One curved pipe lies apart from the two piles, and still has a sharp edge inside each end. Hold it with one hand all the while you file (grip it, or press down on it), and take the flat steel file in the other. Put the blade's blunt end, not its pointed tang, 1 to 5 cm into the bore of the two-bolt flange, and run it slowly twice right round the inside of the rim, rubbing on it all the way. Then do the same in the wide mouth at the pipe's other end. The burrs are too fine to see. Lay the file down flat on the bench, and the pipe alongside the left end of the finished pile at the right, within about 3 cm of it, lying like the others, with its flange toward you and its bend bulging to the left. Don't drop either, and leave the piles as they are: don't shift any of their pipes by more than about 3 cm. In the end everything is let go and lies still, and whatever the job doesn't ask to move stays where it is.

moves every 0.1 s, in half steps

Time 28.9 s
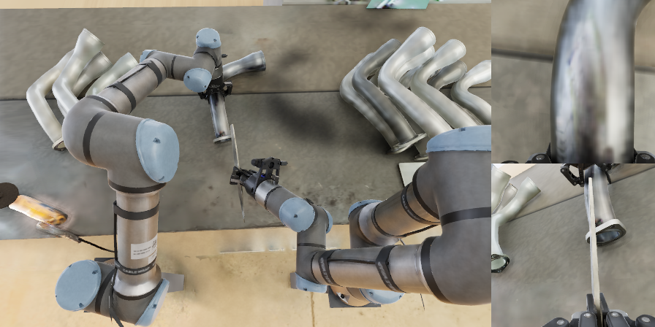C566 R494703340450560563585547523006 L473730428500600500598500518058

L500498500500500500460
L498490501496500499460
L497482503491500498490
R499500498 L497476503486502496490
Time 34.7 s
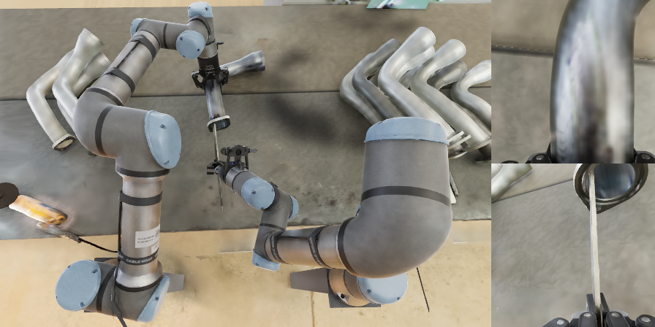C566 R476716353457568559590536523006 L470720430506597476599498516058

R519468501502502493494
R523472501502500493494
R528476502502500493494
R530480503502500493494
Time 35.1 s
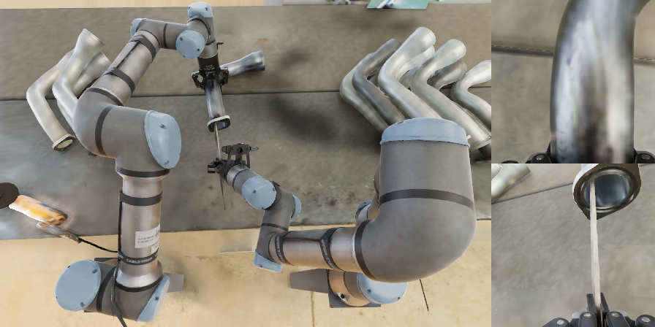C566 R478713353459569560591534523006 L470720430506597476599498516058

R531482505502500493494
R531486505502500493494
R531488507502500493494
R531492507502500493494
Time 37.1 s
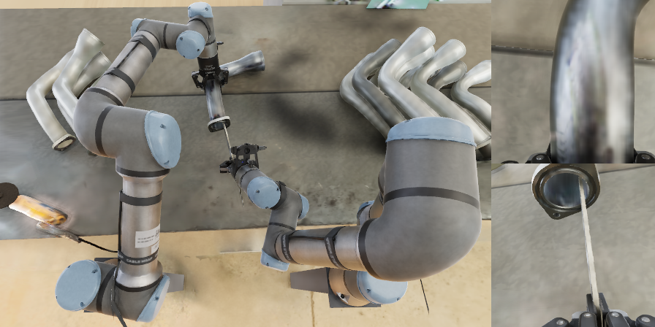C566 R490719356470572563595520522006 L470720430506597476599498516058

R479528500502500493494
R477524499502500493494
R474520497500500494494
R474518497500500494494
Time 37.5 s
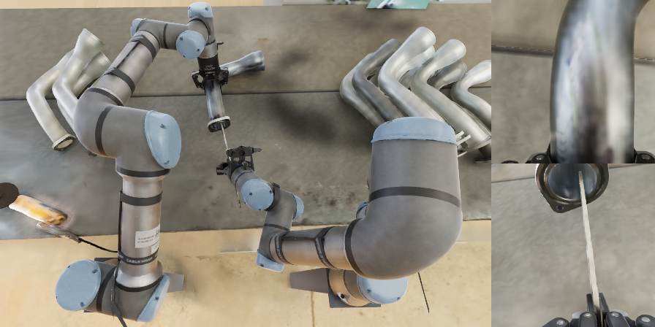C566 R487722356472572563596518522006 L470720430506597476599498516058

R474516497500500494494
R474512495502502493494
R474510495502502493494
R474504495502502493494
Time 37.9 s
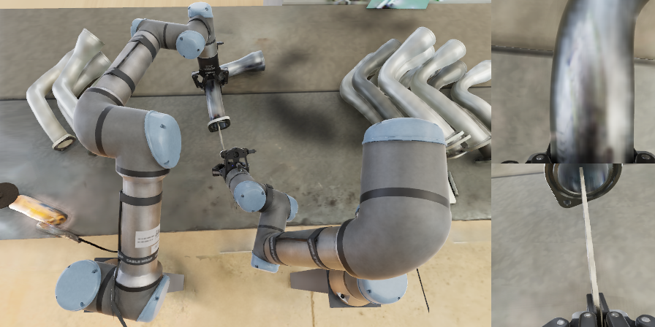C566 R484724355474572564596515522006 L470720430506597476599498516058

R474502495502500493494
R473496493502500491494
R475494493500500492494
R477490492500500492494
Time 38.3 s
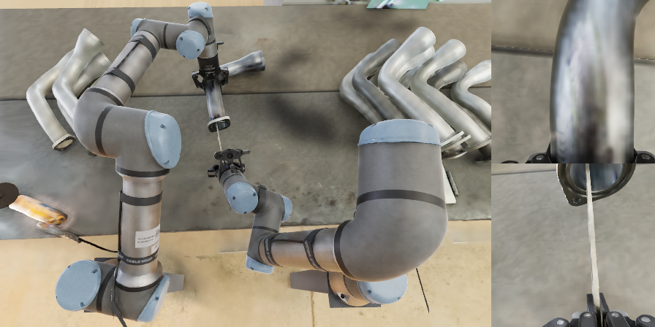C566 R481724355477573564597512521006 L470720430506597476599498516058

R477486494500500494494
R479480494502502493494
R481478493502502493494
R484474494502502493495
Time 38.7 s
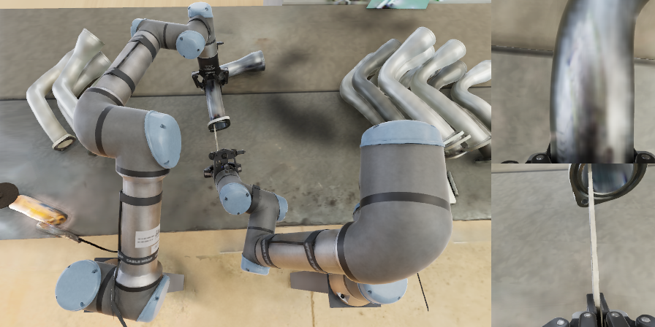C566 R479722354480573565597509521006 L470720430506597476599498516058

R486470494502500493494
R490466495
R496464495500500494494
R503464497
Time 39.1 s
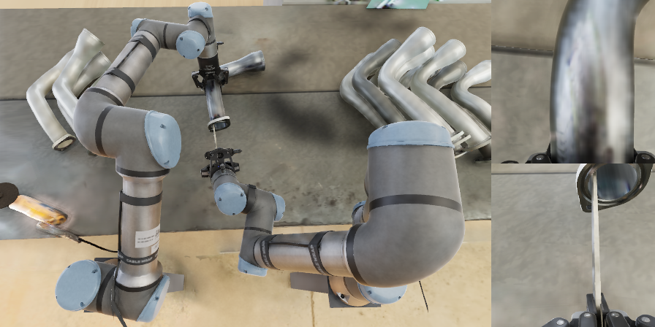C566 R478719353482574565598506521006 L470720430506597476599498516058

R510464497502502493494
R512466498503502495494
R515470500503502495494
R511476501
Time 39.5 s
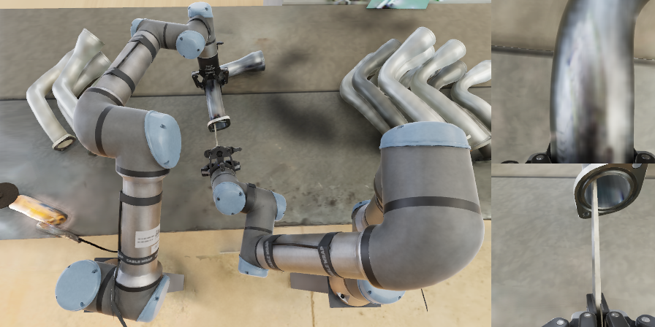C566 R479715353484574566598503520006 L470720430506597476599498516058

R508484500
R504490501
R502494501
R500496500
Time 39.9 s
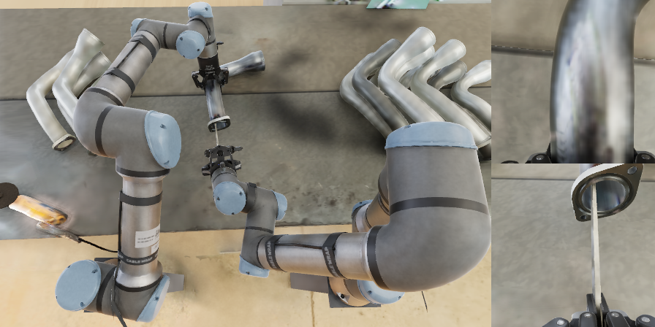C566 R480714353485573566598502520006 L470720430506597476599498516058

hold
hold
R506492500499500498494
R511488501
R518484503501500496494
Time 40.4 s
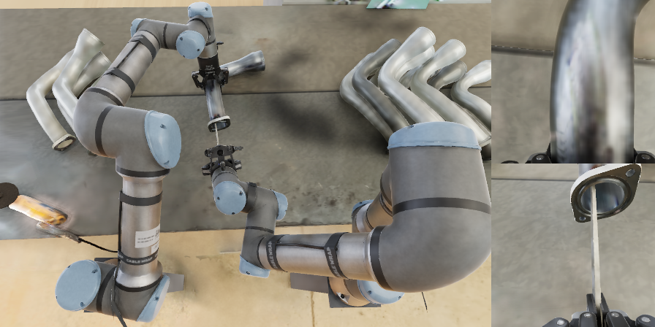C566 R480713353485573566598502520006 L470720430506597476599498516058

R522484504500500494494
R526486505502500493494
R528488504502500491494
R530492503502500491494
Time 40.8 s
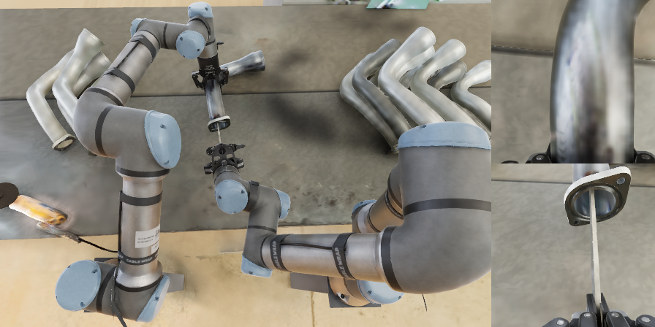C566 R483711353487573567598500520006 L470720430506597476599498516058

R531496505502500491494
R531500505502500491494
R529504506502500493494
R529508506502500493494
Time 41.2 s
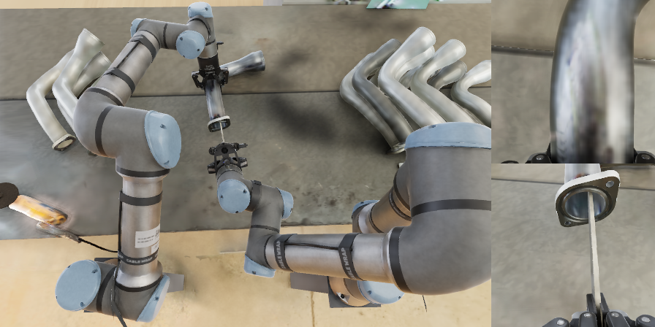C566 R486710354489573567598497519006 L470720430506597476599498516058

R527510507500500494494
R527514507500500494494
R525518507500502492494
R525522507502502491494
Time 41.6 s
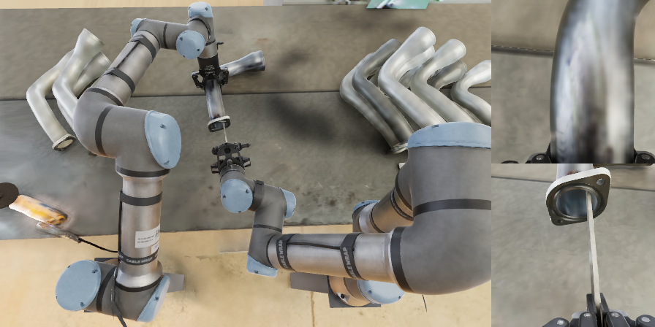C566 R489711355491573567598494519006 L470720430506597476599498516058

R523524508502502491494
R521530508502500491494
R517534507502500491494
R511536507502500493494
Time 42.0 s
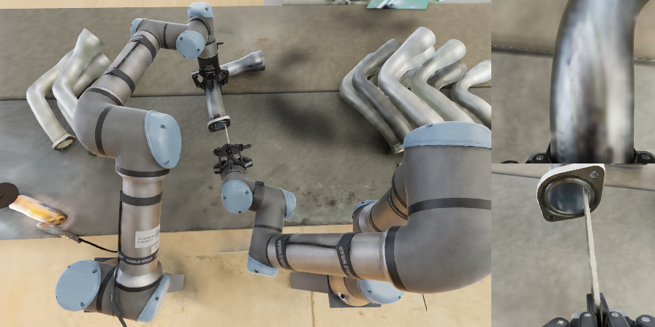C566 R491714356494573568598491519006 L470720430506597476599498516058

R504538505502500493494
R499538504500500492494
R494538502500500492494
R488534502500500492494
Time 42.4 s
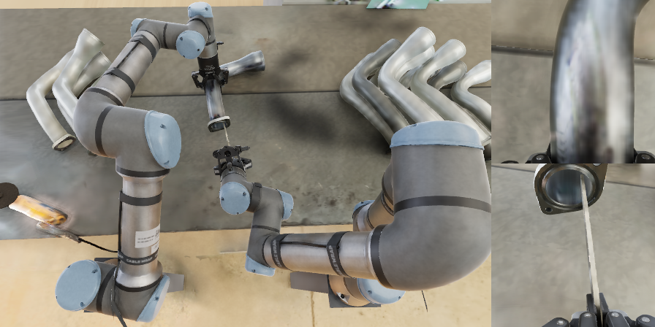C566 R491718356496573568598488518006 L470720430506597476599498516058

R485532500502502493494
R484530501502502493494
R481528499502502493494
R479526498502502493494
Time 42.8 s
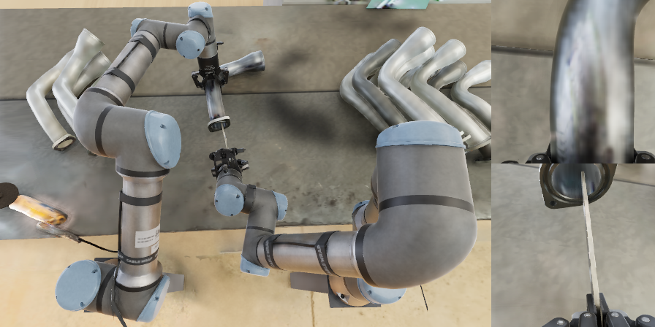C566 R489721356498572569597486518006 L470720430506597476599498516058

R479524498500500492494
R478520496500500492494
R476516497500500492494
R475512495500500494494
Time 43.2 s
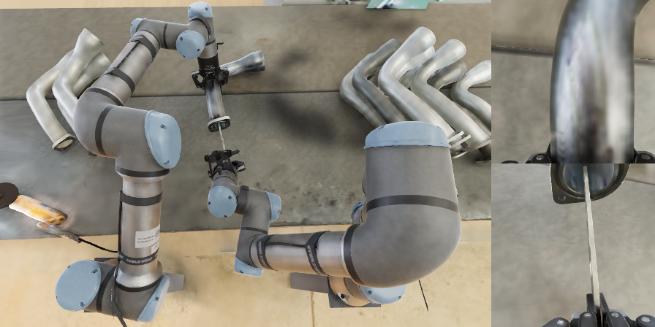C566 R486723356501572569597483517006 L470720430506597476599498516058

R475508495502500493494
R475504495502502493494
R475500495502502493494
R477498492502502493494
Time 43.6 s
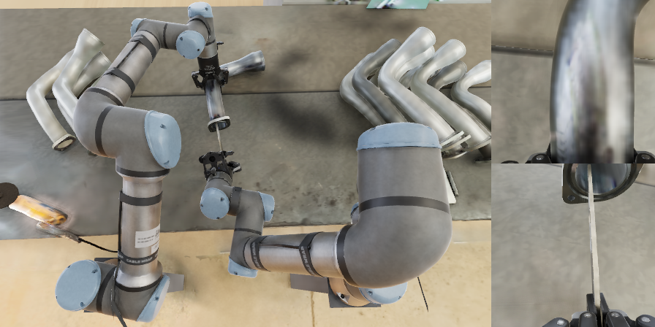C566 R483723355503572570597480517006 L470720430506597476599498516058

R477494492500500494494
R479490492500500494494
R481486491500500494494
R497484490
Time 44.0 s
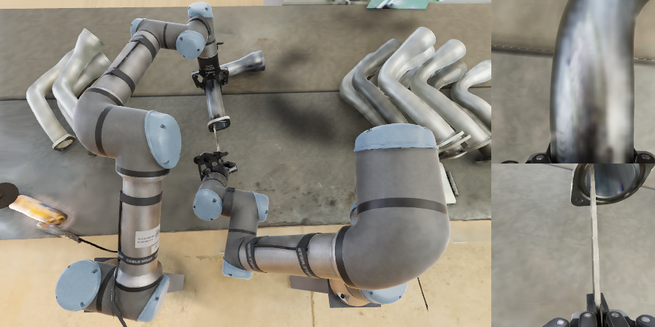C566 R481722355505571570596477516006 L470720430506597476599498516058

R514482490
R527488486
R537496483
R537506464
